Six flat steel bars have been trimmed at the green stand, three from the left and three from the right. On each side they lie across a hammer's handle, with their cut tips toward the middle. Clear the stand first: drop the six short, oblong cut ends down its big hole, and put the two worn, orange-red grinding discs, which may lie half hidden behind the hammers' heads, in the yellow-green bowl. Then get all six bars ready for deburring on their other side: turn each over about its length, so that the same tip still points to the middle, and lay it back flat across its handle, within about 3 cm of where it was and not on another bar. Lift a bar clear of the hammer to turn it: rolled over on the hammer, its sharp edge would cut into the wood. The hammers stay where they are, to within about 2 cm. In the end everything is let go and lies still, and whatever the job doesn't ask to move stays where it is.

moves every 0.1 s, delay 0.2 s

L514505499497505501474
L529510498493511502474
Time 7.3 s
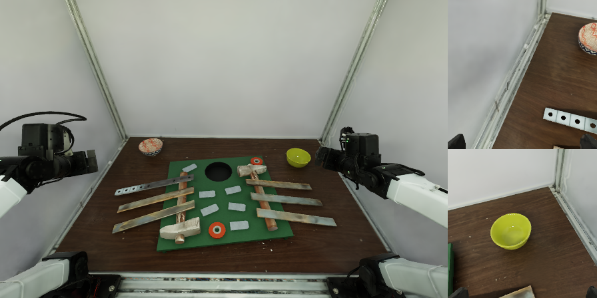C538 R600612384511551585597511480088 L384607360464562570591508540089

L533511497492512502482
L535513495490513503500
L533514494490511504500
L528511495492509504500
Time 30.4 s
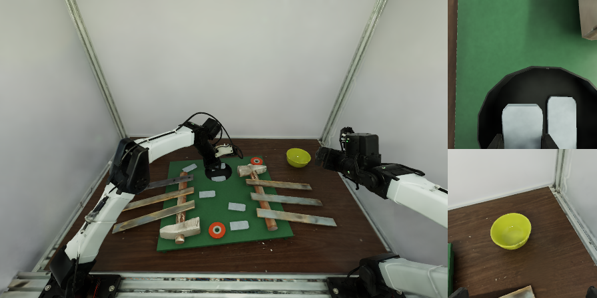C538 R600612384511551585597511480088 L498653407535591524518519403029

hold
hold
hold
hold
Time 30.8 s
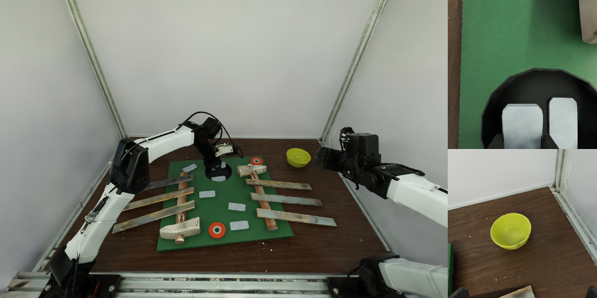C538 R600612384511551585597511480088 L498652407535590525519519404029

hold
R488505508496499500500 L500500499500500500534
R477511516492498500500 L500500499500500500534
R470513521490497501500 L500500499500500500529
R465510524489497501500
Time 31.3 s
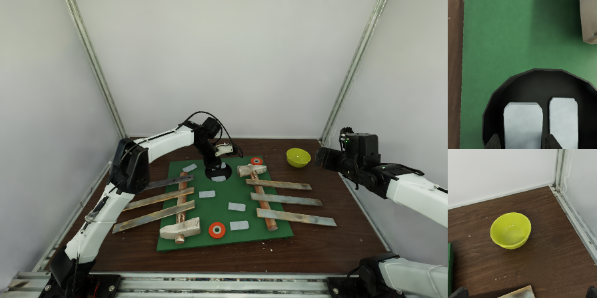C538 R598614385510554584598510481088 L498652407535590525519519404060

R467506523490499502500
R469504522491499502500
R469508521490500501500 L503492487499500501500
R470510519489499501500 L506485474498500502500
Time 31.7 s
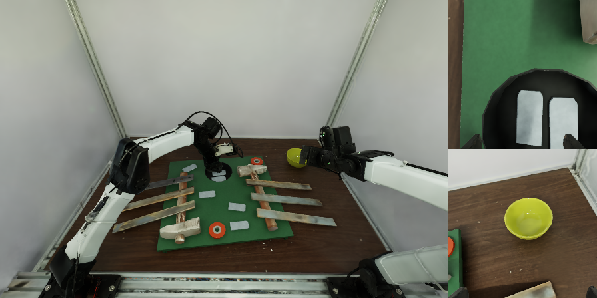C538 R586620393505564577599509485088 L498652407535590525519519404062

R468510520489499501500 L508479464496500503500
R468510519489499501500 L511484453495500505500
R467511518488498501500 L513493447493500506500
R466512517488498501500 L509505443491499509500
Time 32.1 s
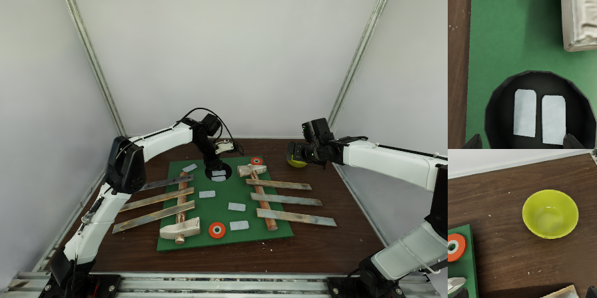C538 R578624399504571570599508486088 L500645404537589526518520404062

R475508511490498501500 L502513458492498509500
R475509509490498501500 L500515460492497509500
R473510509489498501500 L499514459493497509500
R467510515488497501500 L501512452493497509500
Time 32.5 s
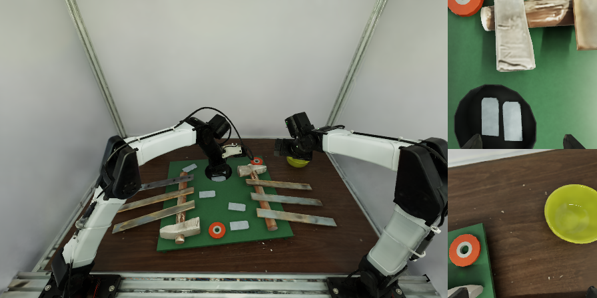C538 R570628406502578563599507488088 L506640390537591521515516403062

R472510511490497501500 L502509459494498508500
R474513508488497501500 L504508458495498508500
R474513507487498501500 L503510459494497508500
R468511513487497501500 L501514453493497510500
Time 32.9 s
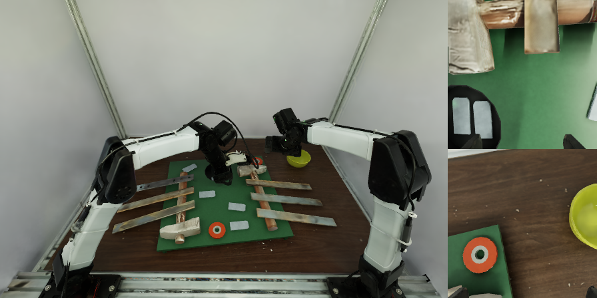C538 R561633412500584555599506490088 L510640377534592517514513402062

R473511507489497501500 L500514460494498509500
R474515502487497500500 L500514458494498509500
R475515502486497500500 L500514458495497510500
R469511510486497500500 L500515454494497510500
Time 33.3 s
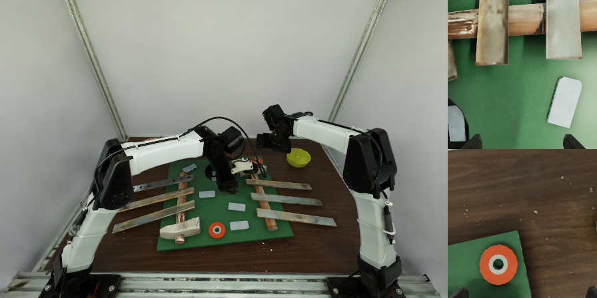C538 R553635418498587549599507492088 L513640367532594513513510401062

R475512504488497500500 L499514461495498510500
R487513492489498499500 L498517459495498510500
R498510482490499498500 L498518459495497510500
R500500486494500499500 L498519456495497510500
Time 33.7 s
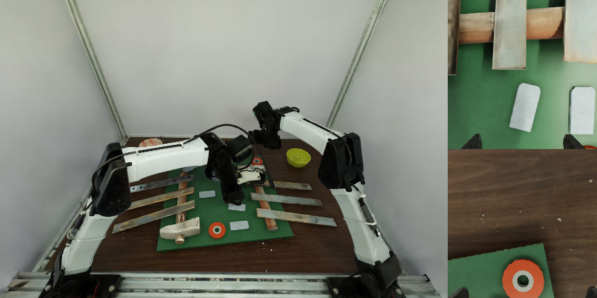C538 R545640424495591541600507495088 L517640354530595509512506401062

R498497491497500500500 L498517461496498510500
R497496494 L496520466496498509500
R497495495 L494523474497497509500
R497495496 L491523482498496509500
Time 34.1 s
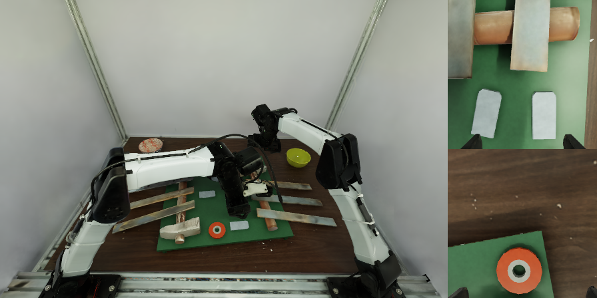C538 R546641422497593537600506495088 L520642343527596506511503401062

R497495497 L492525488499497507500
R498497498 L493527493500498506500
R499498499 L493526497500498506500
L495523499501498505500
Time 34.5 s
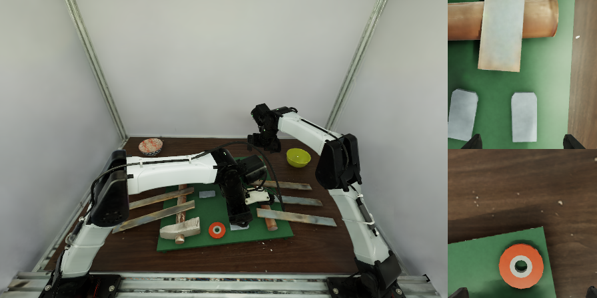C538 R545640420496593536600506495088 L519646338524597503513500401062

L496522499501499504500
L495525499501499505500
R500498501 L494524498501499506500
L495522498501499505500
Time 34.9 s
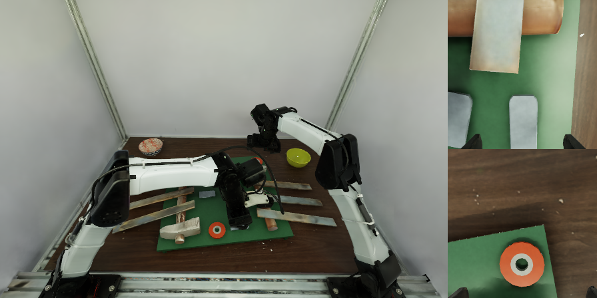C538 R545640420496593536600506495088 L519649338524597503513500401062

L494524498501499505500
L493527498500499506500
L493525498500499506500
L494521498501499506500
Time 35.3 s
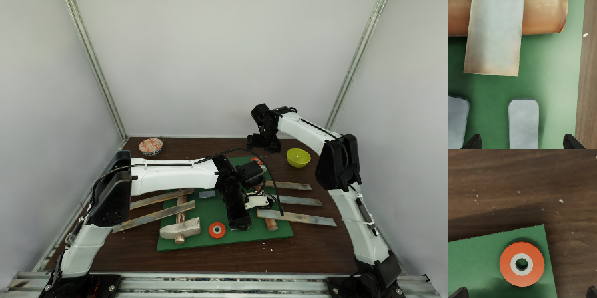C538 R545640420496593536600506495088 L519651338524597503513500401062

L493521498501499506500
L492521497500499507500
L492521497500499507500
L492520497500499507500
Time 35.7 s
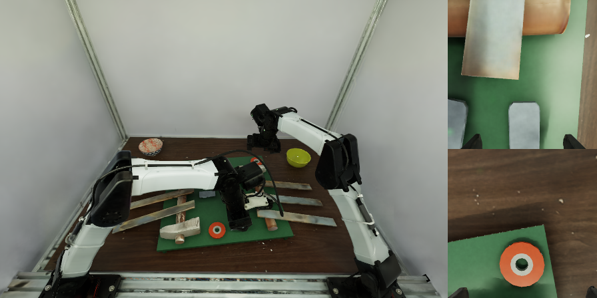C538 R545640420496593536600506495088 L520651338525597504513500401062

L492520497500499506500
L493518497500499506500
L496515498499500505500
L499510499
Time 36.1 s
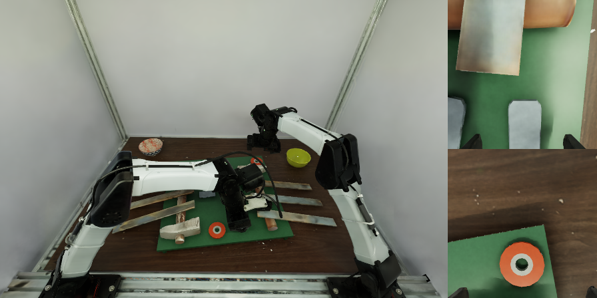C538 R545640420496593536600506495088 L518653338523597505514501401062

L500505500
hold
L501497501
L501497501
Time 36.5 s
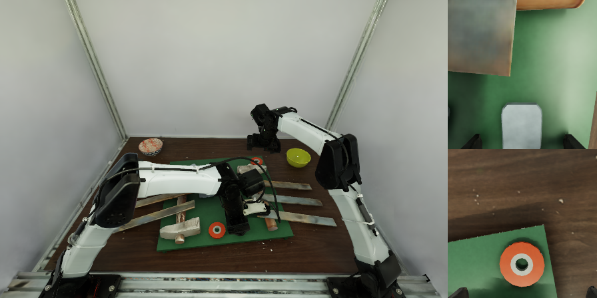C538 R545640420496593536600506495088 L517657338519598504514501401062

L501497501
L501497501
L501497500
L501498500
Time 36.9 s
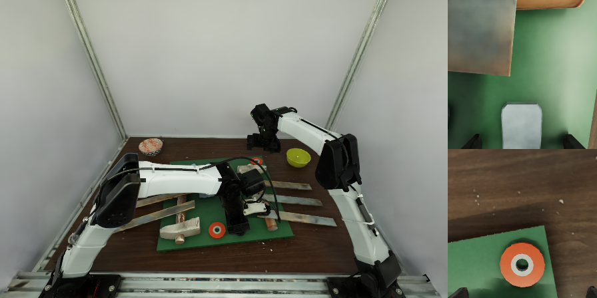C538 R545640420496593536600506495088 L517657338519598504514501401062

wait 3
R497513501499500498500 L501501501
R493527502499500497500 L500504501
R494537502497500496500 L500504501501500499460
R495547501495501495500 L501503501501500499460
R499554499493501494500 L500504501501500499464
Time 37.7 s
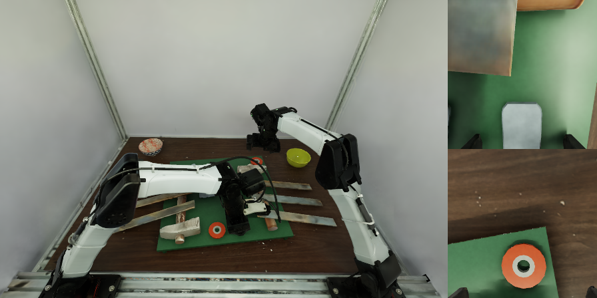C538 R543640421495592538600507495088 L517656338519598504514501401049

R502556498492501494500 L500504500500500499484
R503544497493501495500 L500504500500500499484
R504535496494501495500 L500504500500500499484
R504531495495501495500 L499489500
